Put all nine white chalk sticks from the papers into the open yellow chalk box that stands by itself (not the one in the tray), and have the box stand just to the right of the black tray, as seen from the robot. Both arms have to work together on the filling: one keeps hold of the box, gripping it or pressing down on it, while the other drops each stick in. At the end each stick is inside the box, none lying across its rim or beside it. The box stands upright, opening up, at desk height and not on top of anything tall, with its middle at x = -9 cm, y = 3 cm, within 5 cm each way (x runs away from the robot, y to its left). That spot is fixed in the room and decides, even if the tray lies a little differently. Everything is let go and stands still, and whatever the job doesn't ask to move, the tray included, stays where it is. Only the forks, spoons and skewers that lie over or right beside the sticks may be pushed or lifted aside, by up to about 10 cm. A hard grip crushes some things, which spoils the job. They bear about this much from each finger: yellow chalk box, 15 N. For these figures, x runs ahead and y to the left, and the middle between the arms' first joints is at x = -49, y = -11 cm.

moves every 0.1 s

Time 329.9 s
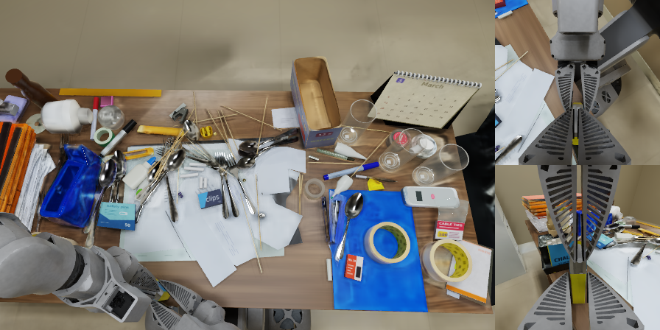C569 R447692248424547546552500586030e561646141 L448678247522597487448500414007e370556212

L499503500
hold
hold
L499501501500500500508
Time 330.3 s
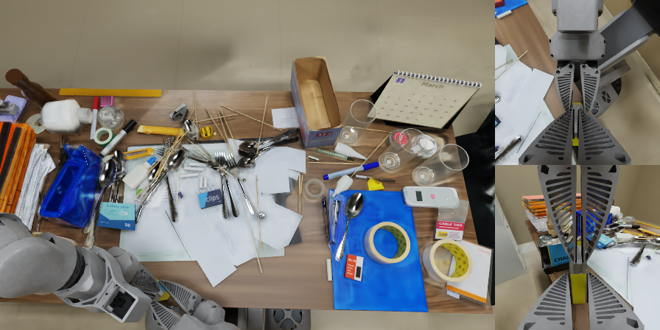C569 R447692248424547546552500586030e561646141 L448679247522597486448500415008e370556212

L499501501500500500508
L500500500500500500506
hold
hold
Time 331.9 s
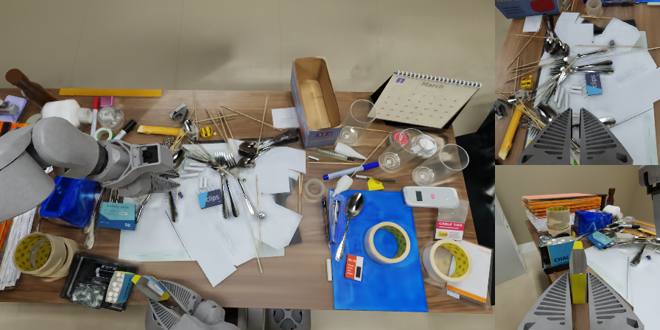C569 R447692248424547546552500586030e561646141 L455685311532594514514510401014e394569229

L517527530
L514523513
L512516503
L507509498
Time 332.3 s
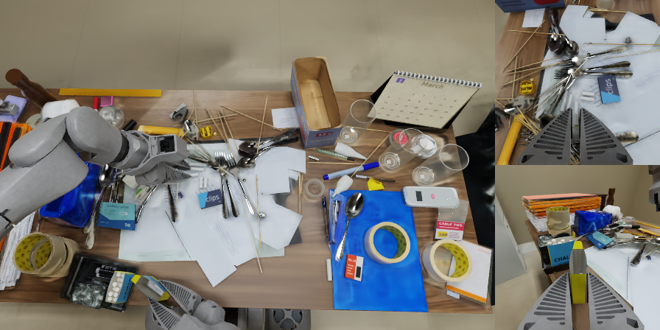C569 R447692248424547546552500586030e561646141 L459693316532594513514509401014e407576233

L504503498
L502499500
L502499500
hold
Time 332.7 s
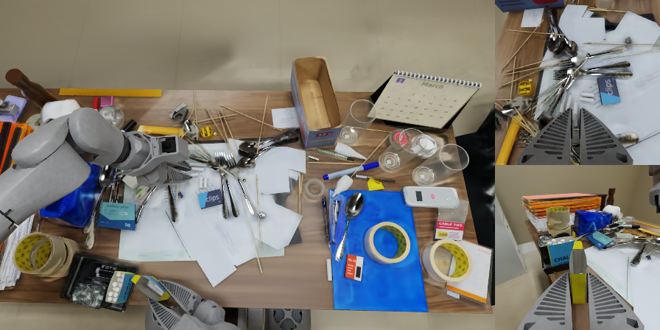C569 R447692248424547546552500586030e561646141 L460694316533594513514509401014e408576233

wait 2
L501502500
L502504500
L502505500
L502505500
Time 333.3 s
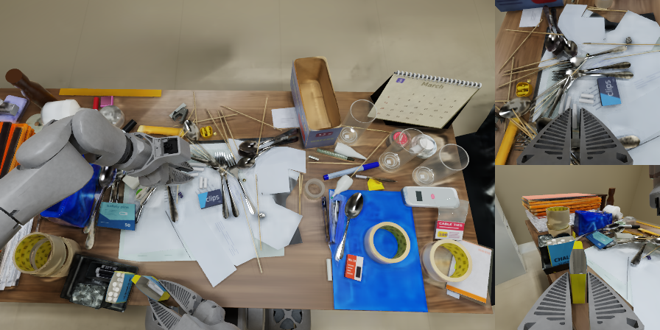C569 R447692248424547546552500586030e561646141 L460695316533594512513508401014e409577233

L501504501
L501504501
L502505501
L502505501
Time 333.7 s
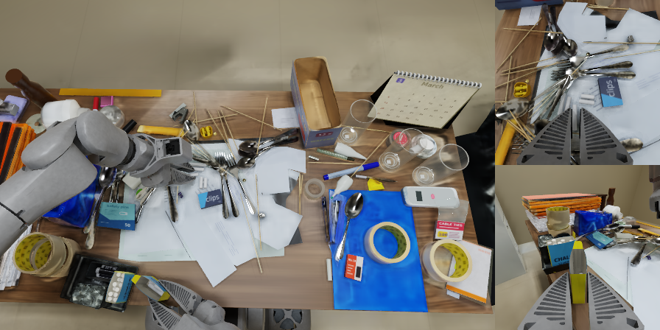C569 R447692248424547546552500586030e561646141 L461697317533594512513508401014e411578233

L502504501
L501504501
L501504501
L501503500
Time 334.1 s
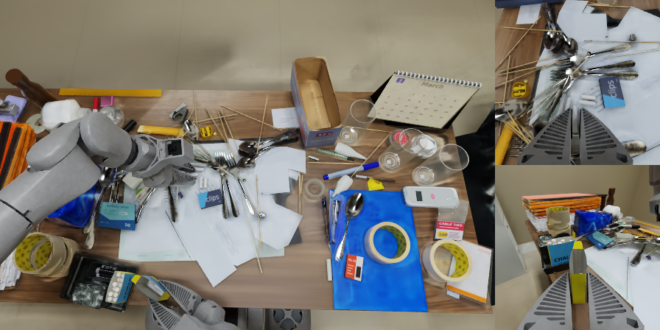C569 R447692248424547546552500586030e561646141 L461698317533594513513509401014e412579233

L502503500
L502503501
L501503501
L501502500
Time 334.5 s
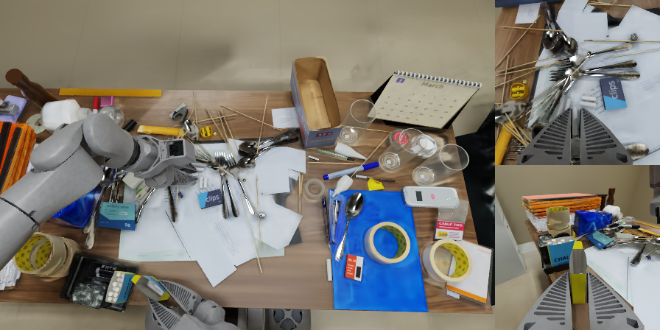C569 R447692248424547546552500586030e561646141 L462699317533594513513509401014e414580233

hold
hold
hold
hold
L499500500500500500492
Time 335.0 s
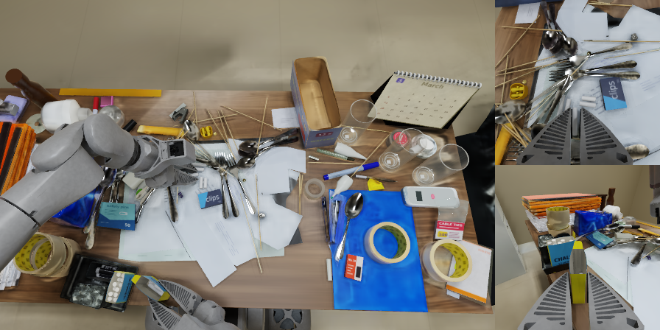C569 R447692248424547546552500586030e561646141 L462700317533594513513509401011e414580233

L500500500500500500492
hold
hold
hold
L500491500
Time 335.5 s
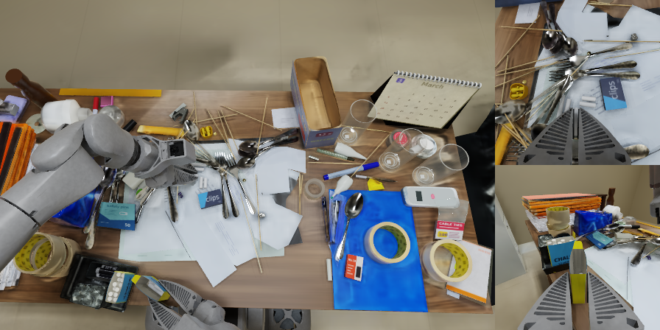C569 R447692248424547546552500586030e561646141 L462699317533594512513509401007e413579233

L500482500
L498468495500501500500
L497459489500503500500
L491464467499509501500
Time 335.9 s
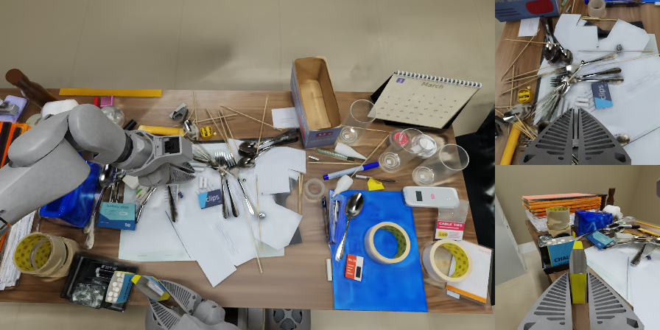C569 R447692248424547546552500586030e561646141 L462687312533594510508508401007e403572232

L487473448499514502500
L484477439499516503500
L483477439499517503500
L484477438498517503500e459485475
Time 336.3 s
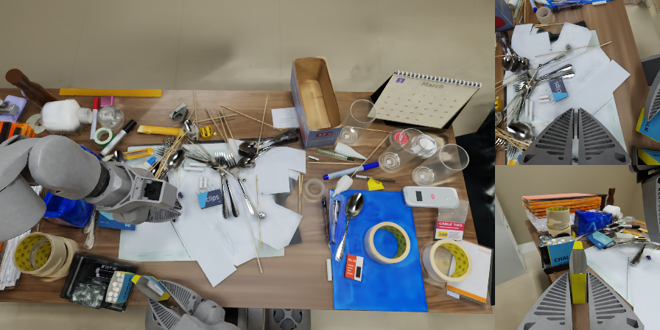C569 R447692248424547546552500586030e561646141 L457679287530595500483506402007e384563224

L485477438498517502500e463487474
L486481436498516502500
L486482437499517502500
L489490445499516502500
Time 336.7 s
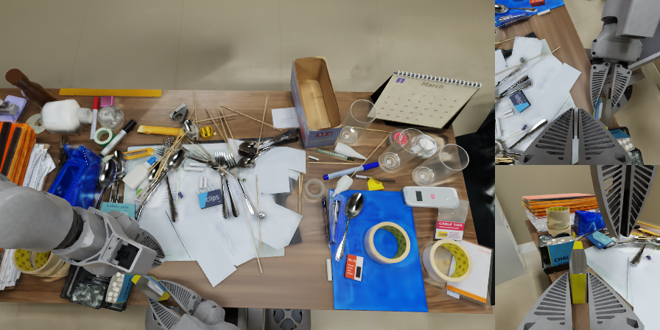C569 R447692248424547546552500586030e561646141 L451672261526596490459502409007e372559215

L490498452499514502500
L493508465499509501500
L496515478500505501500
L498517489e501498501
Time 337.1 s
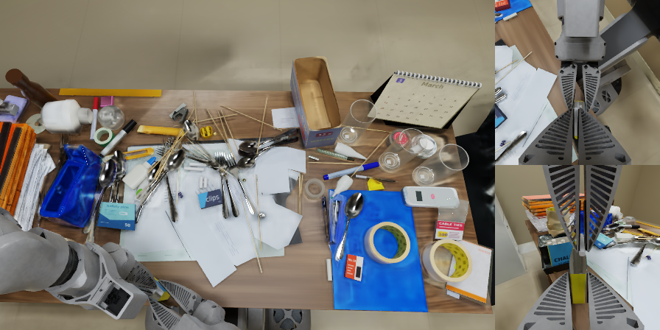C569 R447692248424547546552500586030e561646141 L447676248522597487449500414007e368559211

L500515496e504497504
L503503503
L502500501
hold
